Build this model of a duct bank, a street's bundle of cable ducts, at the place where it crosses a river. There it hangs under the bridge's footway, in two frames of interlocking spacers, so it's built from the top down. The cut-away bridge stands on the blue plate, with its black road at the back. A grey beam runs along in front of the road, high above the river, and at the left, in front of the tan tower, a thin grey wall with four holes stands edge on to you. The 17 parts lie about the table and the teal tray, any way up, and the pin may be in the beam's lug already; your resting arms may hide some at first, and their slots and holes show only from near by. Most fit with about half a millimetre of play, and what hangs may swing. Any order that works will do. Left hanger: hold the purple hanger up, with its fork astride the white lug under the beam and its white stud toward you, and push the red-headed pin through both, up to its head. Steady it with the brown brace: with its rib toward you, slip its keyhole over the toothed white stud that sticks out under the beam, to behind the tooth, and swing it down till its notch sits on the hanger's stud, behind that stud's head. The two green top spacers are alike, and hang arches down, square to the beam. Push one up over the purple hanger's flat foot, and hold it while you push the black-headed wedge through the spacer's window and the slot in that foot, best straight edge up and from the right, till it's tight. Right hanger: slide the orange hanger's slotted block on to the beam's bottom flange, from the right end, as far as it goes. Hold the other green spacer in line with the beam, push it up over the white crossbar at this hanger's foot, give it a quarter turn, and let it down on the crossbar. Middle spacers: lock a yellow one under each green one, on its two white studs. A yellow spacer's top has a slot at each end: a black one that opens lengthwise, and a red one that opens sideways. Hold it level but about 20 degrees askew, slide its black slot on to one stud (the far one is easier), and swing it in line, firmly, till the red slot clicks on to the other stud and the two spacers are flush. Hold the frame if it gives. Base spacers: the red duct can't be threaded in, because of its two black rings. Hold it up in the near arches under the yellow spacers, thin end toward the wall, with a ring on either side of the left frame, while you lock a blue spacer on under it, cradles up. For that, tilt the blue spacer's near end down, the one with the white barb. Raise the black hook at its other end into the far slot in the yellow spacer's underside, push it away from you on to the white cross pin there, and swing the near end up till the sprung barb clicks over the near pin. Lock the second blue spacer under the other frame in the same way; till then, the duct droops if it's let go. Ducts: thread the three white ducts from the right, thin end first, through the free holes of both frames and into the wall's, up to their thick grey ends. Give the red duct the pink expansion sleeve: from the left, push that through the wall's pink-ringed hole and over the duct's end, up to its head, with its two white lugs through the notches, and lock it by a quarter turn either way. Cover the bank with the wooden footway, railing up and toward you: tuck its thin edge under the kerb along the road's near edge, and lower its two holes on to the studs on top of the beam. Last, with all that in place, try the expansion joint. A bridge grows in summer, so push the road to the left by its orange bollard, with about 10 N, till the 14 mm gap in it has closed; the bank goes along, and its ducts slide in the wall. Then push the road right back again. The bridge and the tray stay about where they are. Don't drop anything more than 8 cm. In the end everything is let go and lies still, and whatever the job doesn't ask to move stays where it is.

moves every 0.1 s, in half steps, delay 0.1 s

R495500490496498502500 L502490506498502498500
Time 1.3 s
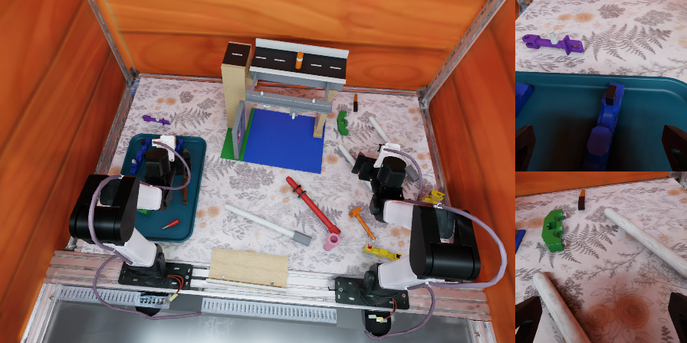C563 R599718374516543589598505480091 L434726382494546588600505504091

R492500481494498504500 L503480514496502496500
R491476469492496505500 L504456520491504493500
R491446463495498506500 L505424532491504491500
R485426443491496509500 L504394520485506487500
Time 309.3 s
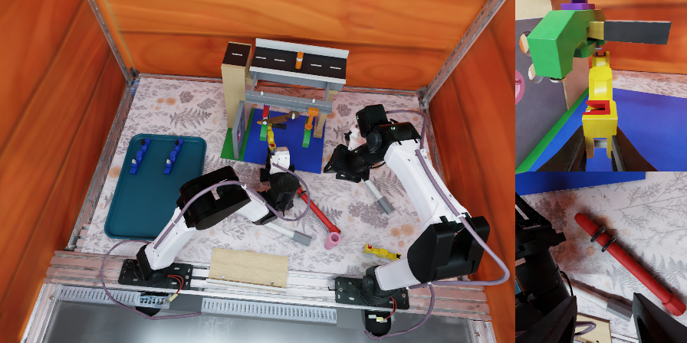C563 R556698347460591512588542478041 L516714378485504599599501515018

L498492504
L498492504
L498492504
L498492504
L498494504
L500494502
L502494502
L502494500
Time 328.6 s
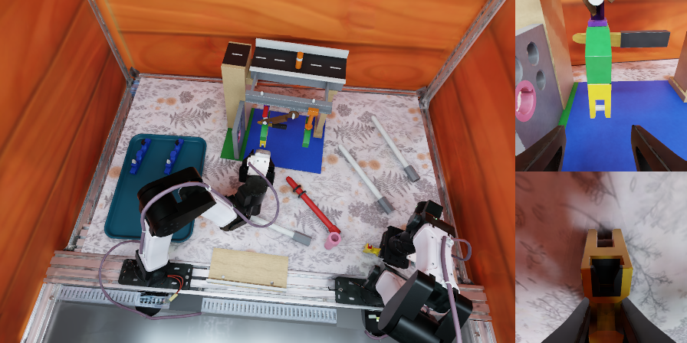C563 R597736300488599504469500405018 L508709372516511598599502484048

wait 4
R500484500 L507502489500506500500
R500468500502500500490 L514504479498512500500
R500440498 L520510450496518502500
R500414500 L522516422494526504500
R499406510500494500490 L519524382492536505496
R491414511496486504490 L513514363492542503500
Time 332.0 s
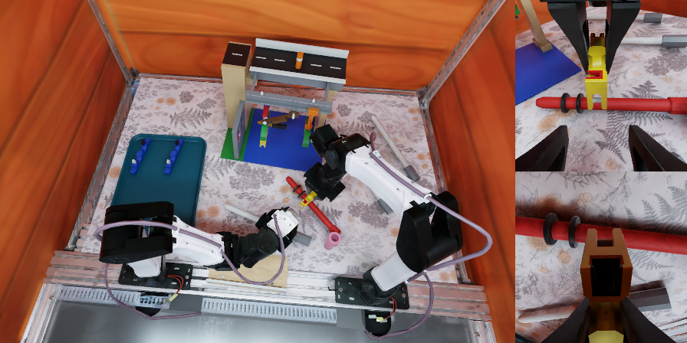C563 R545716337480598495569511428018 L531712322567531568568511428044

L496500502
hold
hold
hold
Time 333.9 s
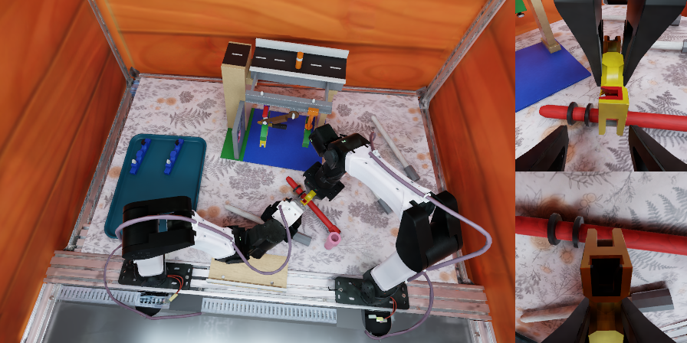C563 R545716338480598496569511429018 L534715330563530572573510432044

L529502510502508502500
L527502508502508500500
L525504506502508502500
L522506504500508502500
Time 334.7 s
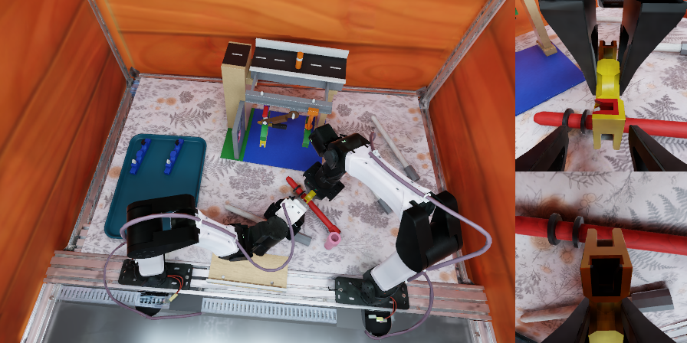C563 R545716338480598496569511429018 L537715332564530571571511431044

L506502500
L504496500
L502496502
hold
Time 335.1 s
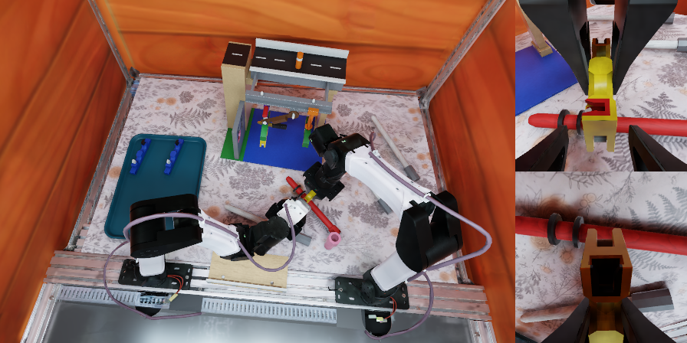C563 R545716338480598496569512429018 L538716331565530569570512429044

hold
hold
hold
L498500500498500500460
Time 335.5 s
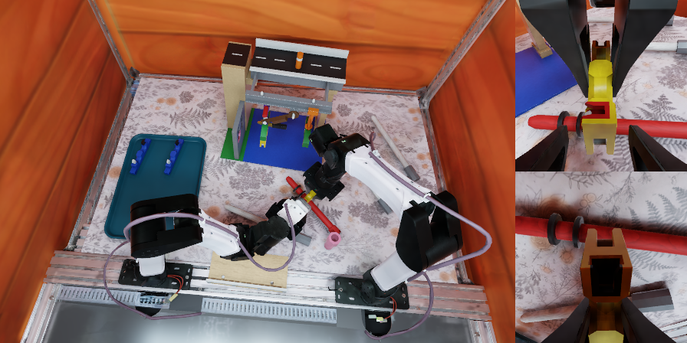C563 R545716338480598496569512429018 L538715331565530569570512429044

L498500500498500500460
L498500500500500500477
L500500500500500500483
L500500500498500500483
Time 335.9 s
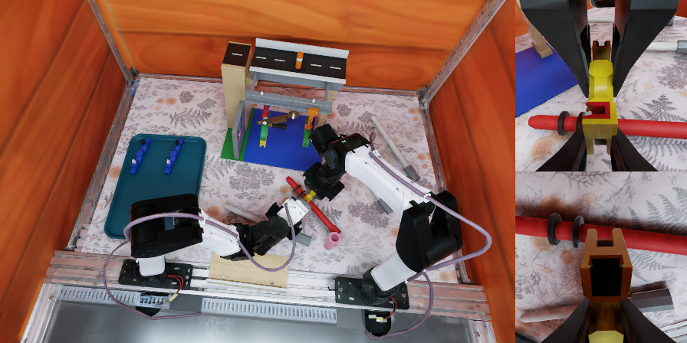C563 R545716338479598496569512429018 L538715332565530569570512429018

L500500500500500500483
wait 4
R511502511504504494490
R522504524509508489490
R522504524509508489524
R520502522509506491524
R518502521507506491520
R515502515505506492500
R515500513505504494500
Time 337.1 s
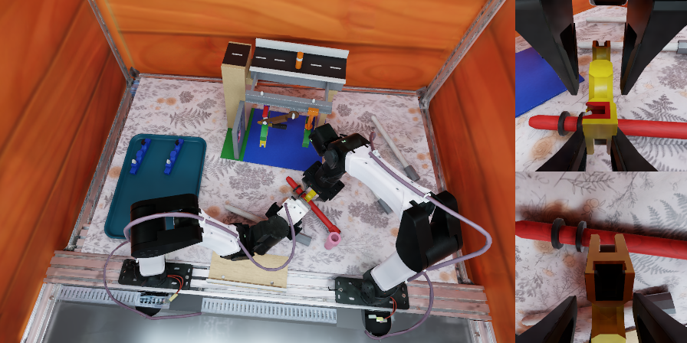C563 R545716339480598498569512429041 L538715332565530570570512429018

R515498513504504494500
R514476503502504498500
R515452491498502500500
R525434490498500498500
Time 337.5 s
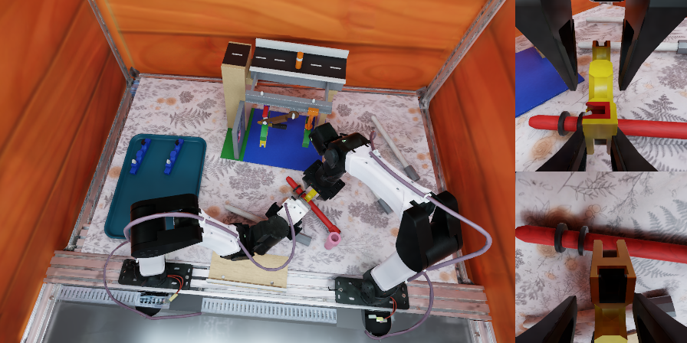C563 R546715340482598499569512429041 L538715332565530570570512429018

R537422487497500492500
R549426486503494488500
R559434483509490485500
R575446488520480478500
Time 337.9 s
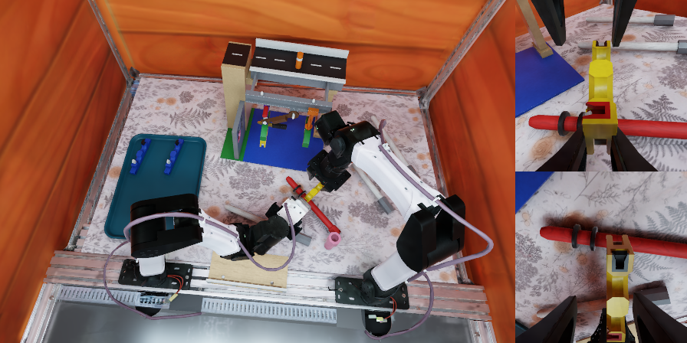C563 R548705343483598503569514429041 L538715332565530570570512429018

R588450497532472471500
R605442508545462464500 L496508506496492502490
R619438510551456458500 L495516514495486506490
R628440514554452453500 L507518536491474507490
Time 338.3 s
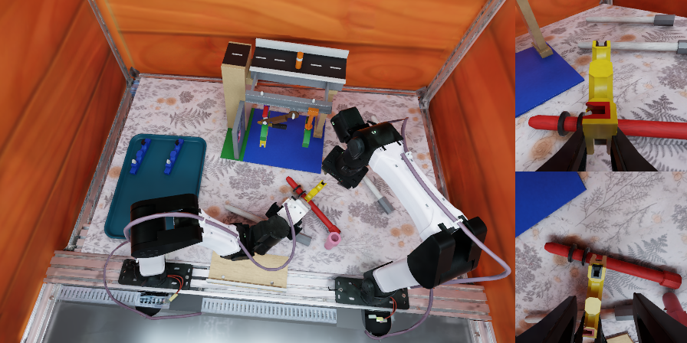C563 R560696343492598518579517441041 L538715332565530570570511429018

R628438522558448451500 L516524551487464507490
R617440529560446453500 L523526580484444505490
R605438534561444455500 L520528601482430505490
R587442537555448457500 L507526616486416505490
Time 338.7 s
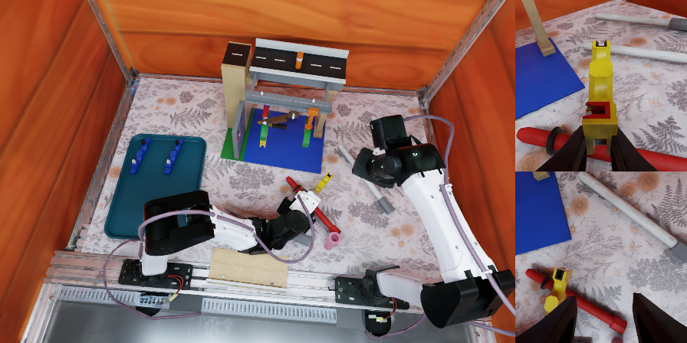C563 R579687345503590544592514464041 L547715339556534576579507439018

R571446538551450462500 L492526619490408505490
R545456536540458471500 L471518613498404504490
R525464532532464479500 L458512604506406505490
R504474526523474488500 L443506583513416509490
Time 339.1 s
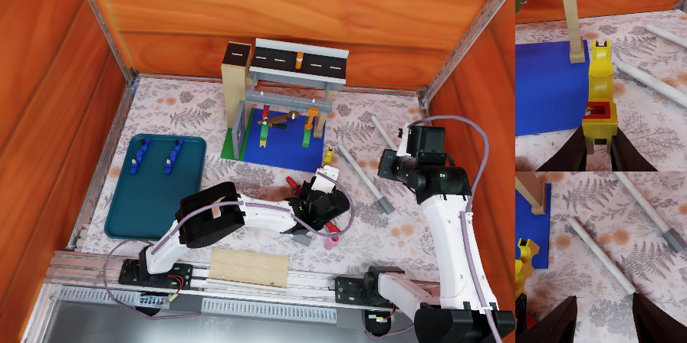C563 R592680348509578562598503482041 L556714357525536590596498474018

R495484518517482493500 L435500567517426511490
R493486517514488497500 L433502544515444515490
R493486517512490499500 L440504527513458515490
R493486515510492501500 L445508511511472517490
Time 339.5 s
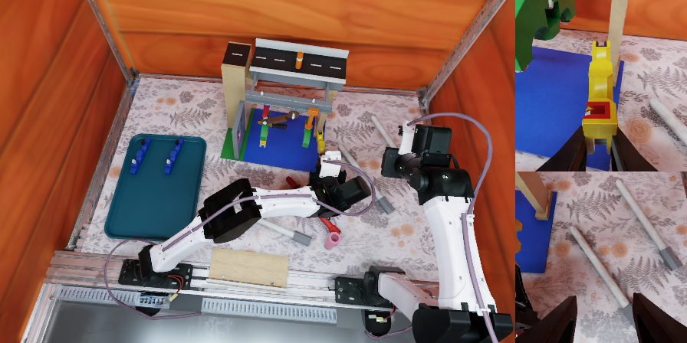C563 R593679350508575566599499489041 L554712368498532595600493504018

R495486512510494501500 L454508504509480517490
R495486512510496503500 L462508501507486517490
R495488512510496503500 L466508503507488515490
R495486512510496503500 L470508502507490515490
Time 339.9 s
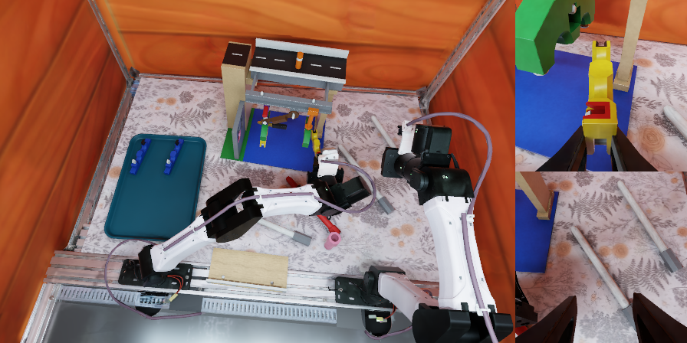C563 R593679350507575566600499490041 L552712369493531595599494509018

R497488512510496503500 L470508502507490515490
R497488510510496501500 L474508502505490514490
R499492508508498501500 L478510502503492512490
R498496502 L486508501503496508490
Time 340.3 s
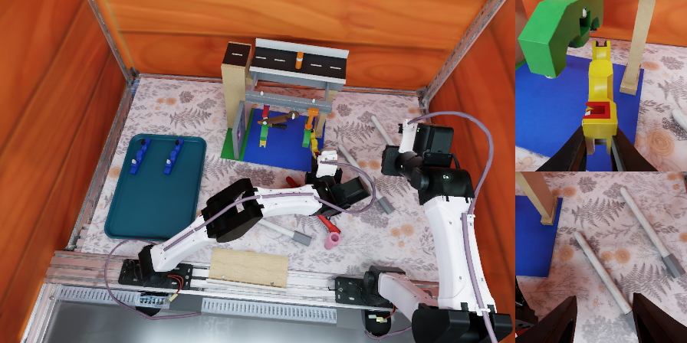C563 R592677351506573568600500491041 L550712369490528595599497512018

L494498502
R500502496 L500492500
R502504496 L502494500
R502504498 L502496500
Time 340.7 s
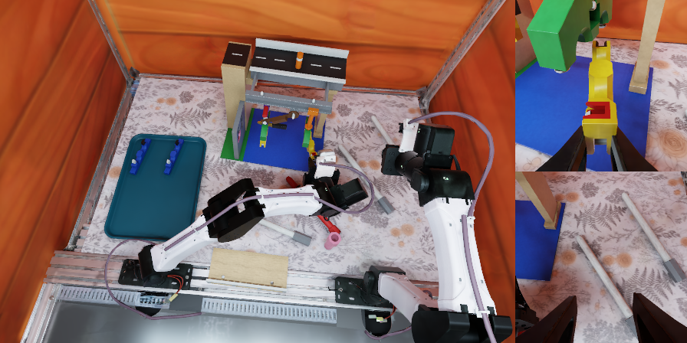C563 R592676352505571570600501492041 L548714369486527595599501514018

L502496500
L502494500
L502492500
L502490500
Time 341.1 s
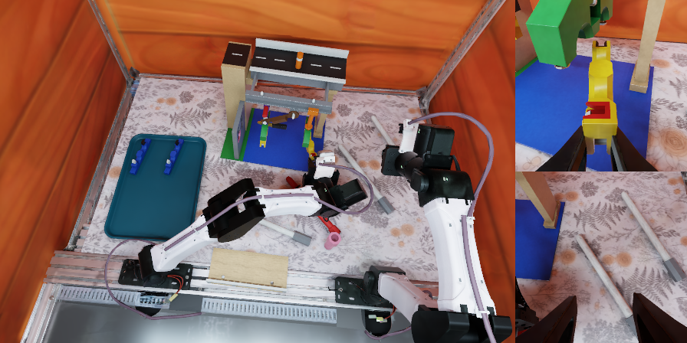C563 R592677352505572570600501492041 L548714369486527595599501514018

L502490500
L502490500
L502490500
L502490500
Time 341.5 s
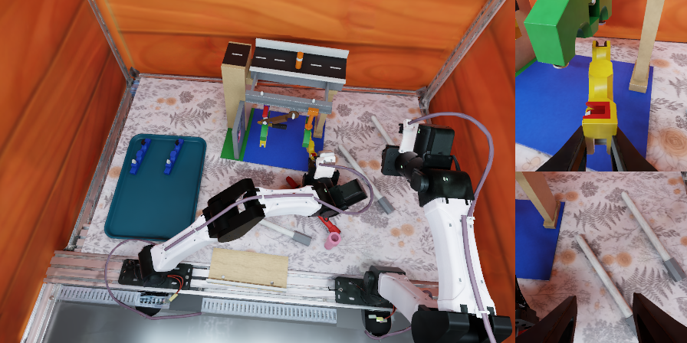C563 R592677352505572570600501492041 L548715369486527595599501514018

L502490500
L502490500
L502492500
L502492500
L502492500
L502494500
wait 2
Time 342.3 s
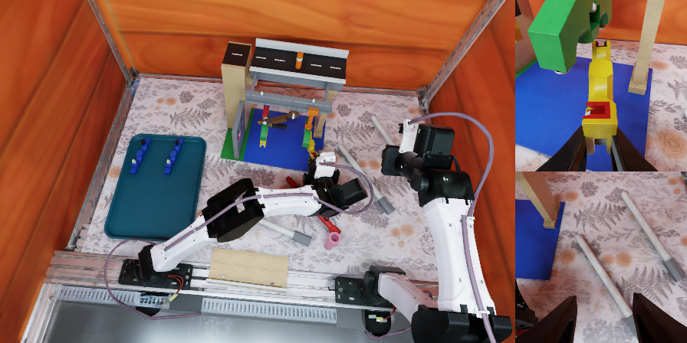C563 R592677351505572570600501492041 L548713369487526595599500514018

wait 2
L501492508508498497490
L499486516518498495490
L497488518516498497490
L493492519514496499490
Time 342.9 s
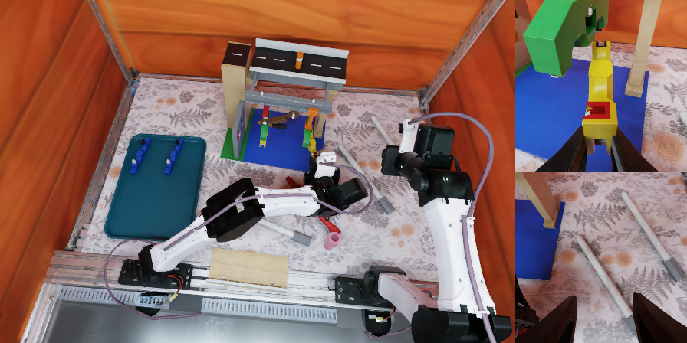C563 R592677351505572570600501492041 L549713370488525596599499513018

L497490514510496499490
L495494508508496499490
L492500503504496502490
L492504501504496504490
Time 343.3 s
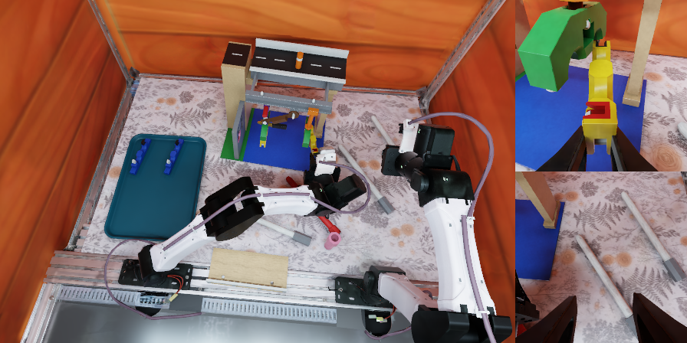C563 R592677351505572570600501492041 L549712372488522597599497513018

L492504501504496504490
L492504501504496504490
L492504501
L494506500
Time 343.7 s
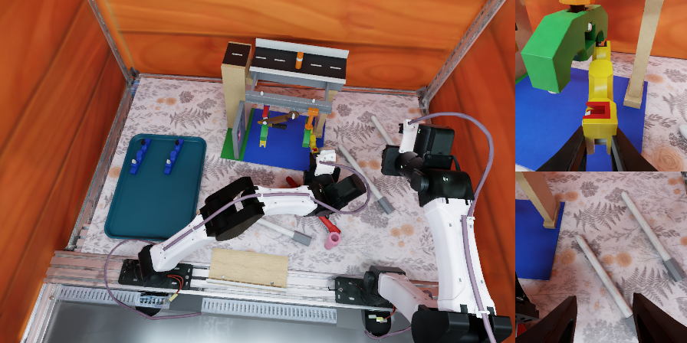C563 R592677351505572570600501492041 L549711372488520597599497513018

L496504500
L498504500
L500504500
L500504500
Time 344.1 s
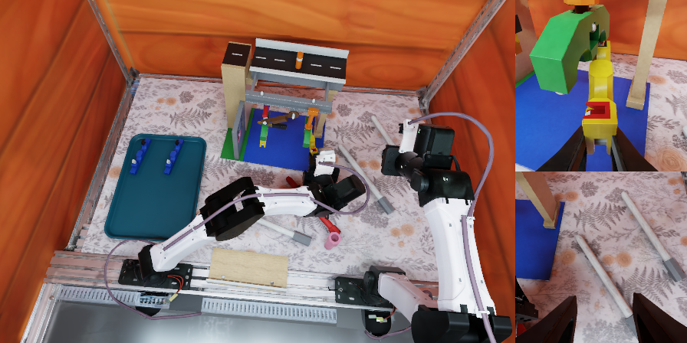C563 R592677351505572570600501492041 L548711372487519597599498514018

L500504500
L500504500
L500504500
L500504500
L500504500
L500504500
L500504500
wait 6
L504506500502496500490
L508508497504492500490
L508506497504492502490
L506510498504494502490
L502512496502496504490
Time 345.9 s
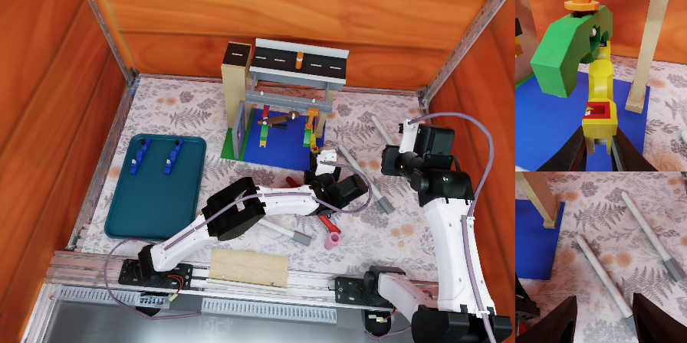C563 R592677351505572570600501492041 L549711373485518597599497516018

L504512496
L504512496
L504512496
L504510496
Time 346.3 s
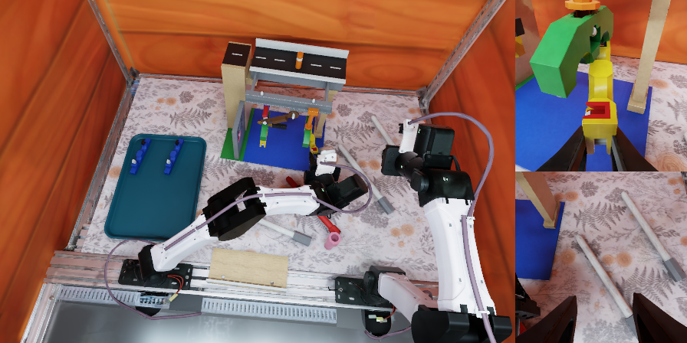C563 R592677351505572570600501492041 L548711373484517597598497517018

L504506496
L504502498
hold
hold
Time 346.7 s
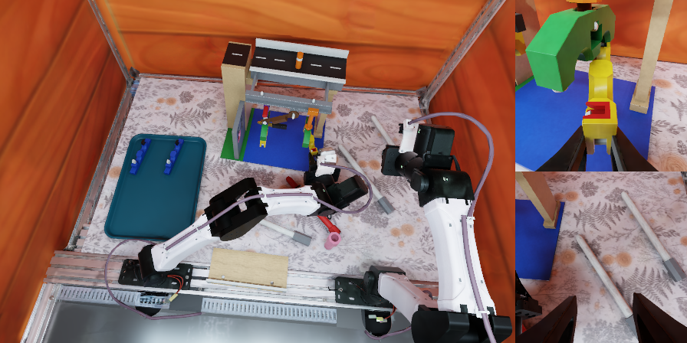C563 R592677351505572570600501492041 L548712373482517597598498518018

hold
hold
L498504500502504500490
L494506504504508500490
L494506504504508500490
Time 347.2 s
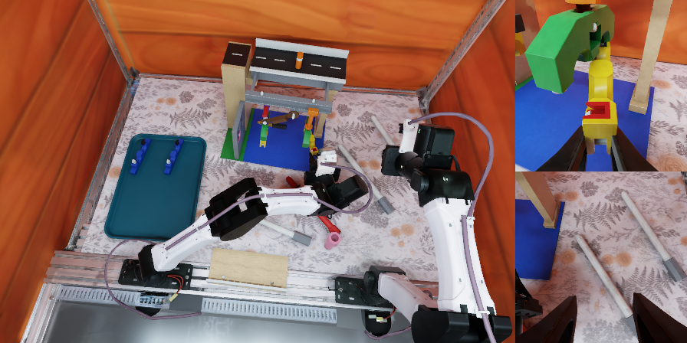C563 R592677351505572570600501492041 L548713373482516597598498518018

L498488504504506496490
L510462503503506488490
L508462503503504490490
L506466502501504492490
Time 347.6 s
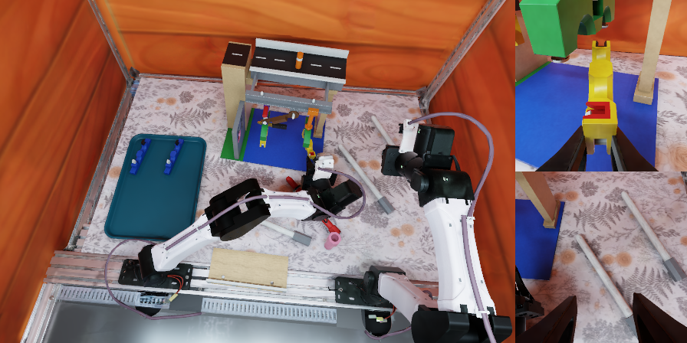C563 R592677351505572570600501492041 L547717373484515597599501517018

L504466502501504492490
L504470502501504492490
L502472502501504492490
L504480502500504494490
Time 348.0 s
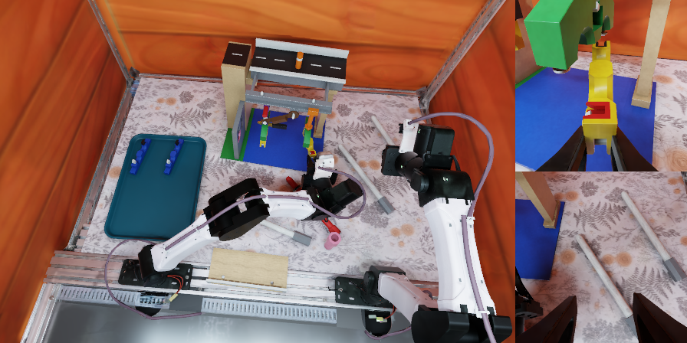C563 R592677351505572570600501492041 L547715373484514598599499516018

L502492502
L502504502
L500508500
L498508500
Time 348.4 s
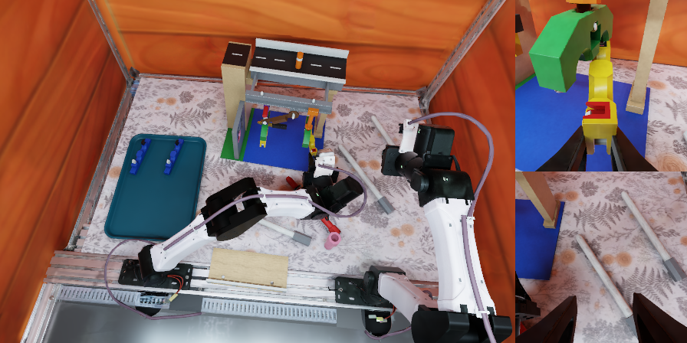C563 R592677351505572570600501492041 L548712373486515598599496515018

L498506500
L498506500
hold
hold
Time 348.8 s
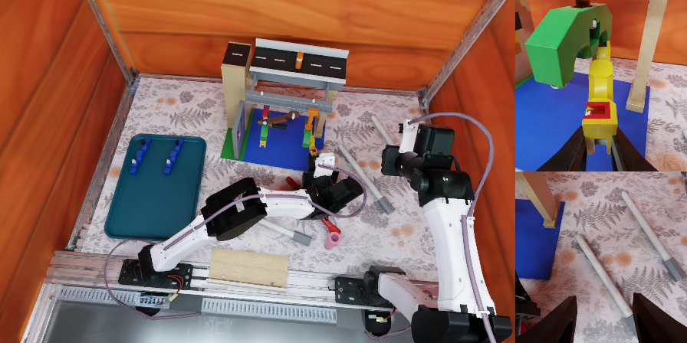C563 R592677351505572570600501492041 L548713373486515598599497514018

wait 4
L500498496496500502490
L501496492492502503490
L503492492492502501490
L507484493
L508478495
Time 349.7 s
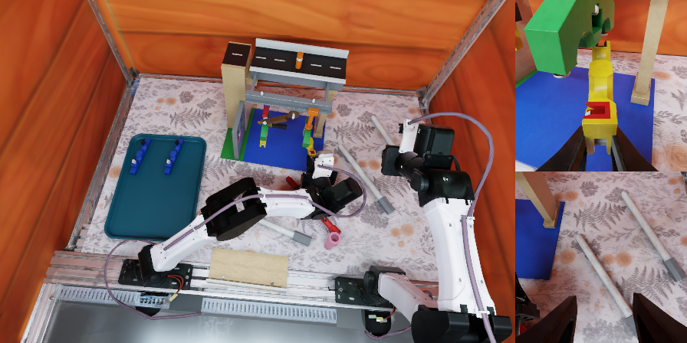C563 R592677351505572570600501492041 L547715372486518597599501514018

L508476497
L510474497502500494490
L510472497504500494490
L508470501503500492490
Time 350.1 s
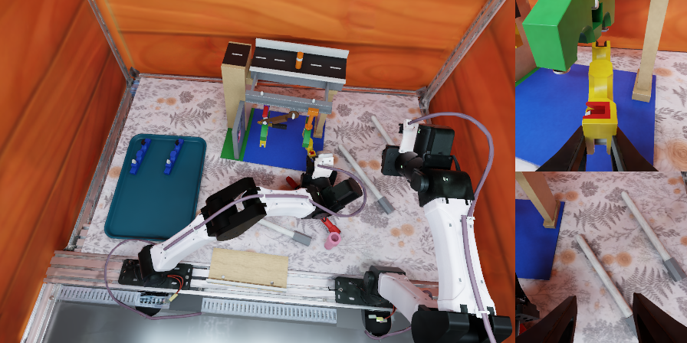C563 R592677351505572570600501492041 L547715372486519597599502514018

L504474504504498494490
L502480504
L502486504
L500490504
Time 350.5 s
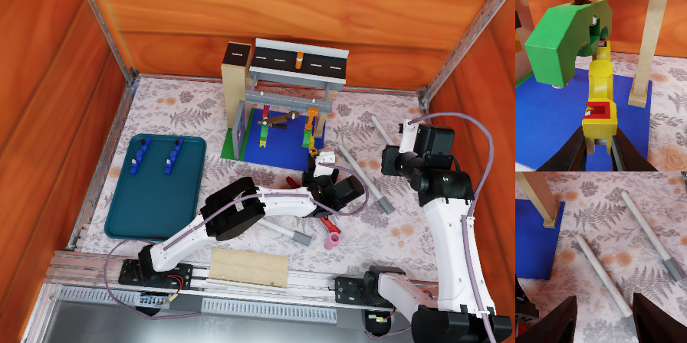C563 R592677351505572570600501492041 L548713372486519597599499514018

L498492504
L498490504
L498490504
L498492504
L498492506
L498490506
L498492506
L498490506
L500492506
L500492504
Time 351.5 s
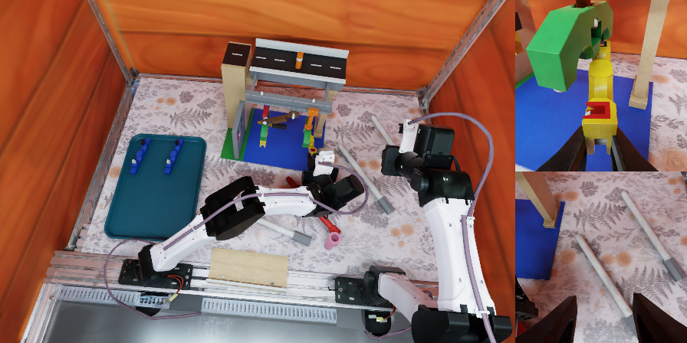C563 R592677351505572570600501492041 L547712373486519597599499514018

L502494504
hold
L500500502
L498500502
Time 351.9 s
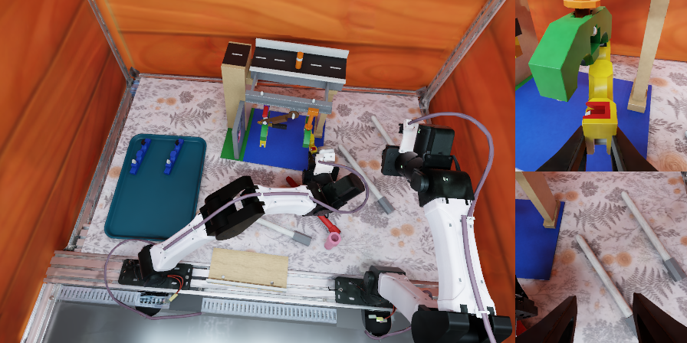C563 R592677351505572570600501492041 L548711373486518597599498514018

L498502504
L498502504
L498502502
L498504502
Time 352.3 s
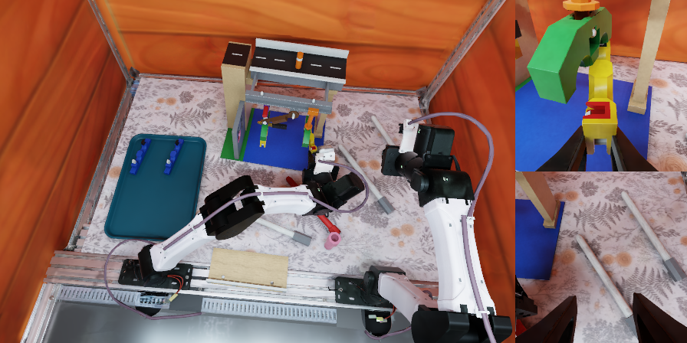C563 R592677351505572570600501492041 L548711374486518597599498515018

L500504502
L500504502
L498504502
L498504502
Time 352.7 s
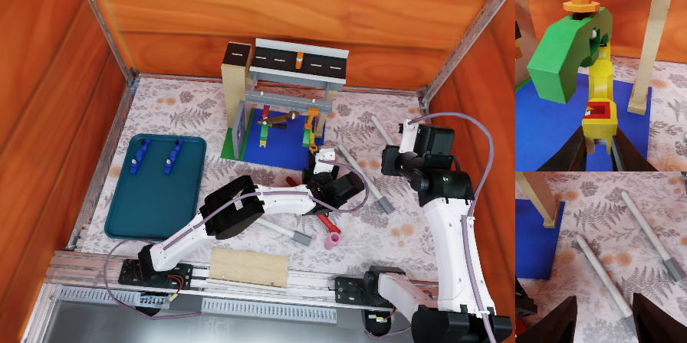C563 R592677351505572570600501492041 L548711374486518597599498515018

L498504504
L500506502
L500506502
L500506502
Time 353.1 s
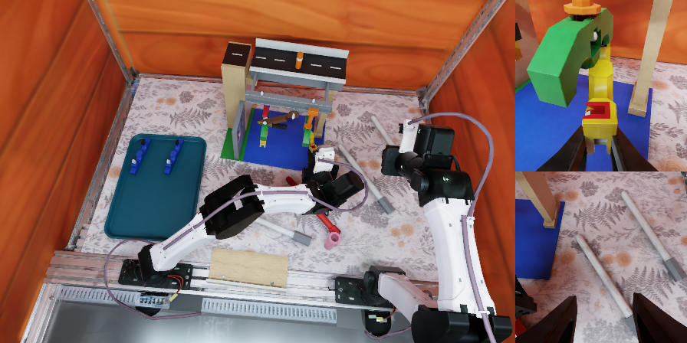C563 R592677351505572570600501492041 L547711375486518597599498515018

L500506502
L500506502496502502490
L500506504
L500504506492502503490
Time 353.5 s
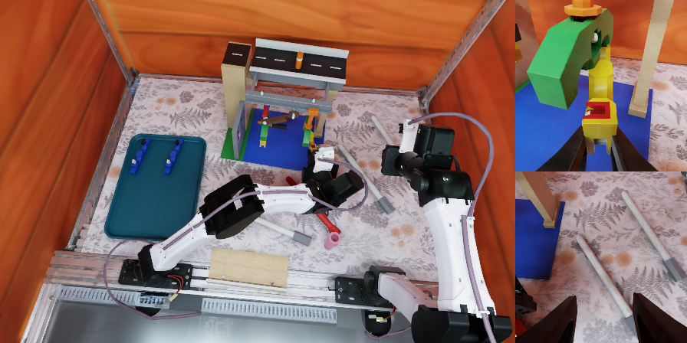C563 R592677351505572570600501492041 L547711375486518597599498515018

L499500508490502503490
L499500508490502503490
L496504504490502503490
L498506504492500503490
